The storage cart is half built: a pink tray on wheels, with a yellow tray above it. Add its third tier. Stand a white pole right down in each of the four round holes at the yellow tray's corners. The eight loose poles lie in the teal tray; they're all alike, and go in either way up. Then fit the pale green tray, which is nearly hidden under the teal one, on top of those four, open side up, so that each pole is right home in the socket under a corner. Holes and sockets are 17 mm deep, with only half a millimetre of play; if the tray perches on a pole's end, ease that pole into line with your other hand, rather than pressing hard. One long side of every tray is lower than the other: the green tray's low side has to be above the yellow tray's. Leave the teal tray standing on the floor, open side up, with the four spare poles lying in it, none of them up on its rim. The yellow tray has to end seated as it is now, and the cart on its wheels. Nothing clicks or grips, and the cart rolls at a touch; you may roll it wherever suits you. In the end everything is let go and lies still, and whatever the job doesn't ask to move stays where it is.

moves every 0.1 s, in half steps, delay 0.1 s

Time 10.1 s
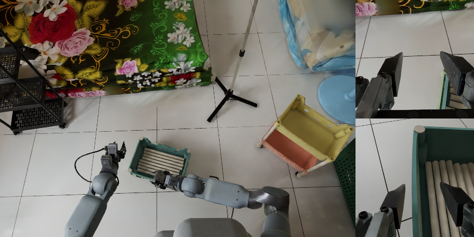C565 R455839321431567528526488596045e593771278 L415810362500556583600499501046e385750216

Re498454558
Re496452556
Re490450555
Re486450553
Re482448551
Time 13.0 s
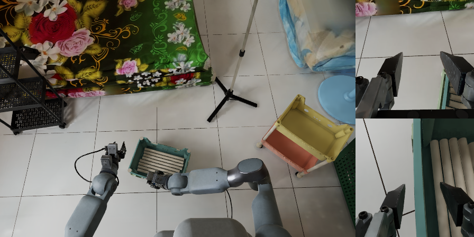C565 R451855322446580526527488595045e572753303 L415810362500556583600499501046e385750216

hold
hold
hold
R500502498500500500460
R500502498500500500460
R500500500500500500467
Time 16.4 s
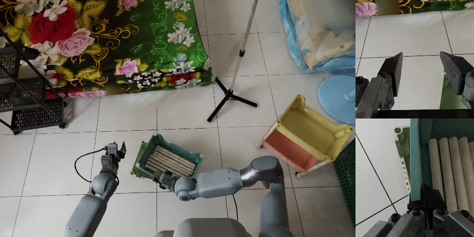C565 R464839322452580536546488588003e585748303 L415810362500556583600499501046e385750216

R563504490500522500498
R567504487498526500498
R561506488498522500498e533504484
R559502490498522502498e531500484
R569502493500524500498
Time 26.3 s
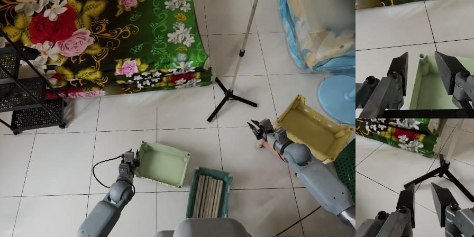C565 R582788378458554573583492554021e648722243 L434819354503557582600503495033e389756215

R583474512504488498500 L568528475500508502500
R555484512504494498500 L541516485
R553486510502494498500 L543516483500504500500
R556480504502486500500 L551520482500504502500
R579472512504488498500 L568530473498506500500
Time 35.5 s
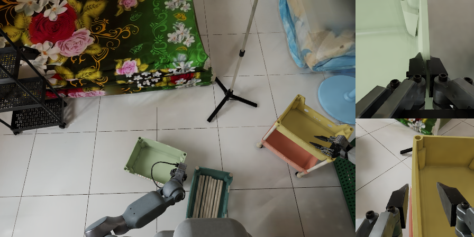C565 R648777350444559558565488575038e651704230 L494859338512582556592512463003e411776247

L447494478502528498498e406416526
L443498482502524502498
L449498478500524500498
L446496474500528500498
L439500482500522502498
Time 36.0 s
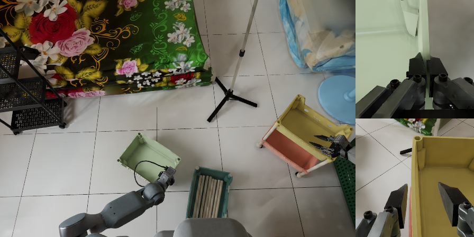C565 R648777350444558558565488575039e651704230 L481858333526581552581512443003e392759249

L445498480500522500498
L441498478500528500498
L441502482500522502498
L441502484500522502498
L440500476500528500498
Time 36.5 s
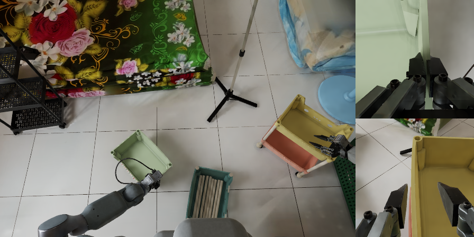C565 R648777351444558558565488575039e651704230 L467857327537581545566512426003e381744247

L435502483500520502498
L437502484500520502498
L439500478500528500498
L437502484500522502498
R494508506493500491500 L437502486500520502498
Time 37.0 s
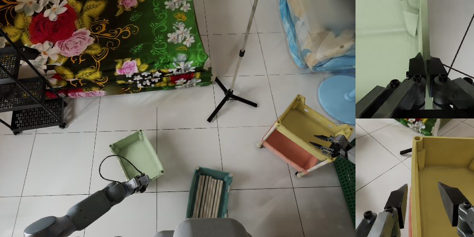C565 R648777351444558558565488575039e651705230 L452857321546581535547512412003e376733244

R487516511487502483500 L435500479500526500498
R479504519491502487500 L435502485500522502498
R477514516489500487500 L435504485500522502498
R481526521487502483500 L435502479500526500498
R477522518491500487500 L437504486500518502498
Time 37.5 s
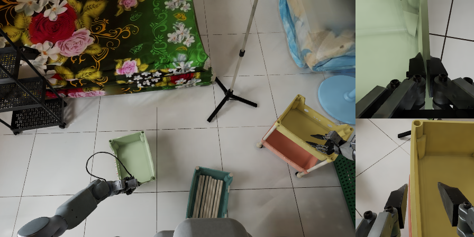C565 R646782353454572552565488575039e651706231 L438857315554581524525512404003e375728243

R481526515496500494500 L454518493502512502498
R491534511 L472528492500510500498
R492536503 L479530490498506500498
R496534502 L486528497
R498528502 L496526498
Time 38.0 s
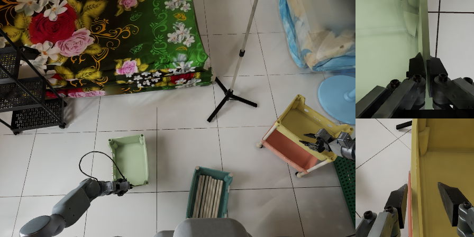C565 R643789356457575550565487575039e650709234 L429862313555581519515512402003e375730244

R498526500 L500524496
R500518500 L498516496
R500516500 L498514498
R500518502 L500514496
R500520500 L500516496
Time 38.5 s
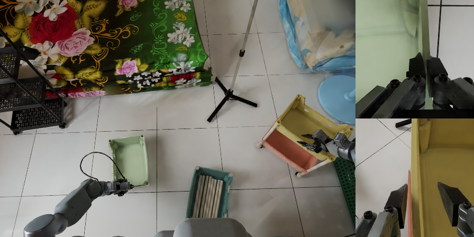C565 R642793357457575550565487575039e650711236 L429866313555581519515512402003e376733246

R500518500 L500516496
R500514500 L500512496
R500510498 L500508496
R500506498 L500506494
R502504498 L500504494
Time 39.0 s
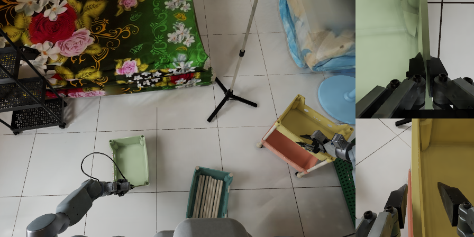C565 R642796357457575550565487575039e650712236 L429868314555581519515513402003e377734246

L500504494
L500504494
L500504494
L501504492
L501504492
L500504494
L500504494
L500504494
L500504494
L500504494
L500502494
L502502494
L502502494
L500502494
L500502494
L502502496
L502502496
L502502496
L500502496
L500502496
L502502496
L502500496
R500500500498500500461 L500500496500500500528
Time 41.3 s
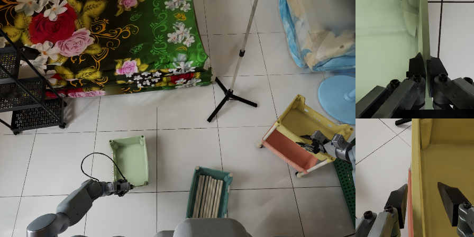C565 R642797357457576550565487575039e650712236 L429868313555581519515512402003e377735246

R500500500498500500461 L500502496500500500528
R498498502500500500474 L500500500500500500521
R498498502500500500494 L500498502500500500506
L500498504
L498498506
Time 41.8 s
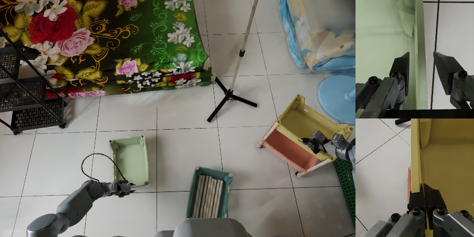C565 R642797357458576549565488575003e650712237 L429869312555581518515511402030e377735246

L498498506
L498496506
L500496506
L500496506
L500496506
L498496506
L498498506
L498498506
L498498506
L500498504
L500498504
L500498504
L498498504
L498498504
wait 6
R472500500500490500498 L496470500500500500494
R442500498500480500498 L492440497500500500494
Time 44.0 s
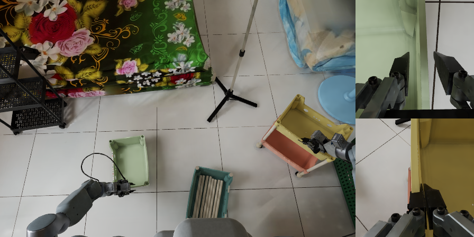C565 R641797357457576549564488576003e650713237 L429867312555581518515511402029e377734246

R434500499500480500498 L494438500
R436500500500480500498 L522448496498494502500
R434498499500478500498 L543456489496488504500
R440500500502480502498 L549460487496490500500
R438500500502480502498 L557472486494486502500
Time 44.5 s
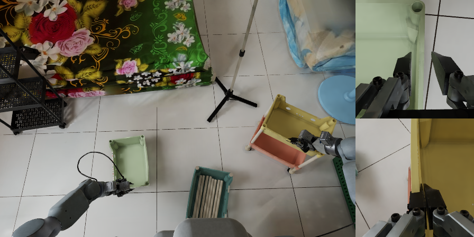C565 R625797357449576540549488586003e649716240 L431855311552583520521510403024e373724241

R436498500500478500498 L563480484492482505500
R438498500500480500498 L566482481492488501500
R438498500500482500498 L566486481492486501500
R436498500500482500498 L565490483492480505500
R440500500500484502498 L568490481492484503500
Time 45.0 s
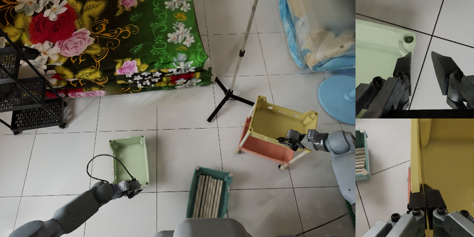C565 R610797356443576530533488594003e648720245 L443851309544587522537505407024e373722240

R440500500502486502498 L570490481492486501500
R436500500502484500498 L572490481492482505500
R438498500500486500498 L568490481494484504500
R438498500500488500498 L570490481492484501500
R436498500500488500498 L568496481490480505500
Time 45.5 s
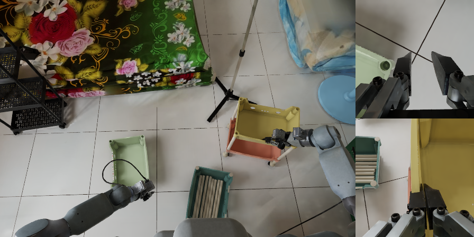C565 R594797356439576522521488597003e646723250 L458849306535591523553501415024e374728242

R440498498500490502498 L567494483494486502500
R438500498500492502498e495500518 L568496481494486502500
R436500500500492500498e495500520 L566500479490480505500
R438500498500492500498 L566496481492486501500
R438500498502494500498 L561498484494486504500
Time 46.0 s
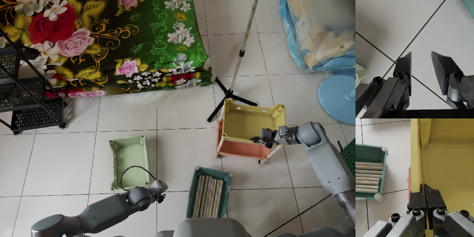C565 R578797356437576517513488599003e644725255 L474849302527594521567497426024e380740248

R436500500502496500498 L565504483491480507500
R438498498 L566502481494488504500e540538557
R436498498500496500498 L561502484494488504500
R436498500 L564506480492480505500
R440500498500496502498 L561504482494484504500
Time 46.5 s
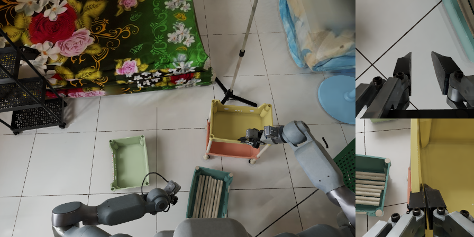C565 R563797356437576516510488599003e642728260 L488850298518596519579497439024e390750261

R438500496 L560506480492484503500e557536548
R436500502500498500498 L565508483492480505500e568536559
R438500498 L557504490496486506500
R438500496502496500498 L555506486494484506500
R436500498 L564510480490478505500e575532543
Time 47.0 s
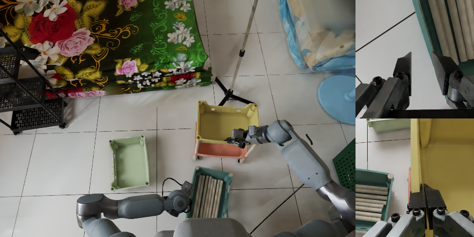C565 R547797355437576514507488599003e638732266 L503851294511598515588498453024e406762271

R440498496 L561508482492482501500e567516547
R440498498500496500498 L549510491496486506500
R436498502e479504537 L555516482491482507500
R440500500500496502498e482500533 L556514480492484503500
R440500496 L542526479492486505500e558510524
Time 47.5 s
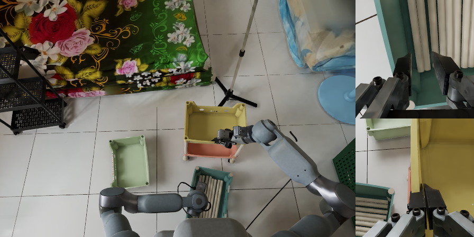C565 R531797355437576513505488599003e634735272 L518853289504600509595498469024e424769278

R440500502 L536536474492486505500e556504528
R442498498500498500498 L533534482494490506500
R468500498 L515520489496494504500
R476500502 L505522488
R476500504 L499528486496500500500e507488517
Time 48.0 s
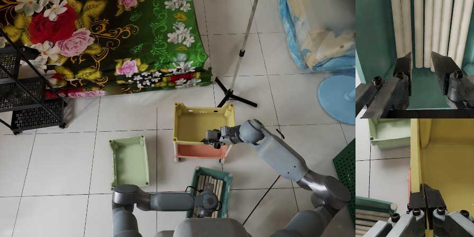C565 R519796354436576511504488599003e629737279 L525860285500600504598500478024e435771281

R472500500502498500498e491490519 L499530480e508486523
R478500500e495486516 L496522498
R482500501 L501518492
R482498501 L503516492498500500500
R484498501 L503514488e511492513
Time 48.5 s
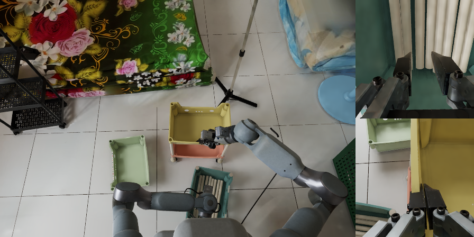C565 R513797354436576511503488599003e626736282 L524865283500600502598500478024e436770284

R486498501 L501514488e511490517
R486498501500498502498 L500514496500500502500
R488498501e497484512 L500510496
R494500502e501484508 L502504496
L502502494
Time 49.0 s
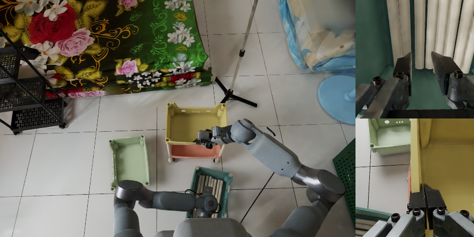C565 R510797354436576510502488599003e625735284 L524868281500600501598501479024e437769285

R504500504 L502502494
R504498504 L502502496
R504498504
R504498504
R502498504
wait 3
R502500502500502500538 L500516504
R502500502500502500538 L499532508
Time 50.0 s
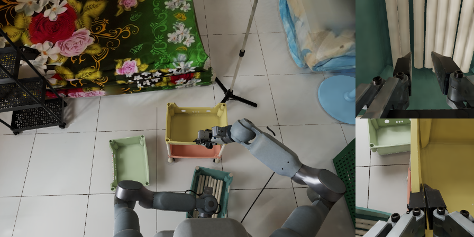C565 R510796354436576511502488599007e625734284 L525869281500600500598500479024e438769285

R508472497500500500529 L496534506
R514442495500500500510 L496526504
R516424499e520454499 L498520504
R508452499e514460501 L498514504
R525472482500508500500 L498512502
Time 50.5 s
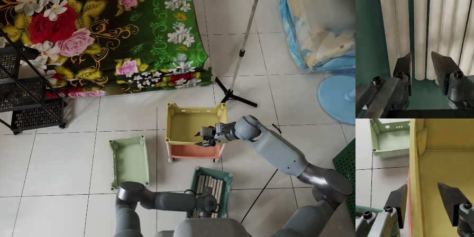C565 R513786354435575511503488599040e629729282 L525876282500600500598500479024e439771284

R543476463500518502500 L500512500
R549468457500520504500 L498514500
R546490451500520506500e551474423 L498512500
R548512449502524506500e550472413 L498512500
R546526447500522504500 L500510500
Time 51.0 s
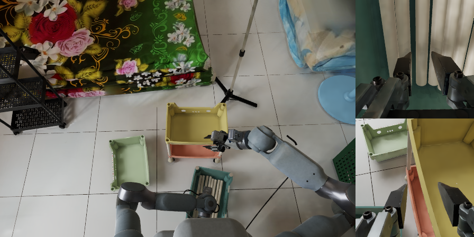C565 R524780347436573524521487597040e639723269 L524879282500600500598500479024e440771283

R534540450498518504500 L498508500
R533552458500520506500 L500508500
R535560458499522508500 L500508500
R520544465496514504500 L500506500
R518544467496512504500 L498506500
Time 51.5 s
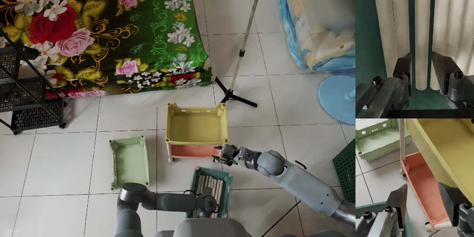C565 R534789339438569537540487591040e647719250 L524881283500600500598500479024e440772283

R528548470500518506500e511478463 L500508500
R539568457498524506500e511474459 L498508498
R522546465498514504500 L498504498
R521546463496512504500 L500502500
R528550470500520506500
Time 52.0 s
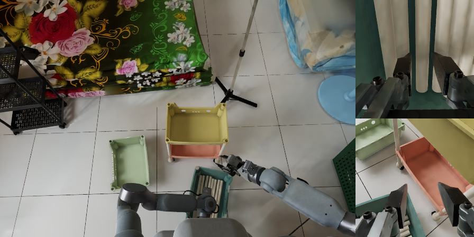C565 R541800333441565547554489583040e649716243 L524882282500600500598500479024e441772283

R535566456496522506500
R520546465496514504500
R524546468498514504500
R530550468499520508500
R539568457496522506500
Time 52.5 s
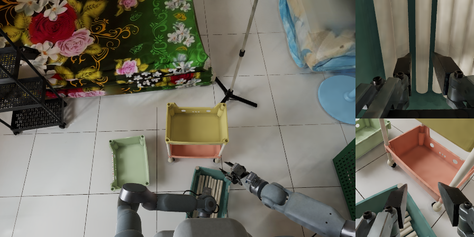C565 R548810327446561558568491573040e650715239 L524882282500600500598500479024e441772283

R526548468496514502500 Le497506490
R524548470498514504500 Le495506490
R528552472502520506500
R535566458498520506500
R522546467498512504500 L496500502
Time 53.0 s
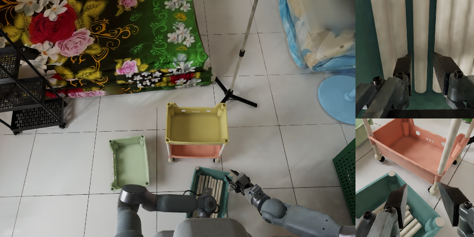C565 R556822321454558567580495559040e649717238 L525882282500600500598500479024e441773281

R520540473498510502500
R517534479500512504500
R516536475498510504500
R514530479498508502500
R511524485498506500500
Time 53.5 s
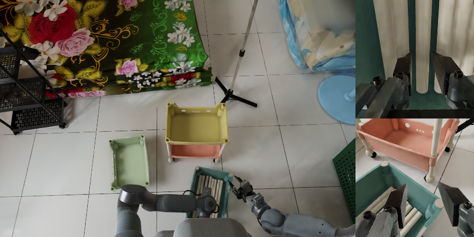C565 R561830316460557572587498550040e649721238 L524882282500600500598500479024e440773281

R507518486498504502500
R505516488500504502500
R507518486500506500500
R505516486
R505516486498504502500
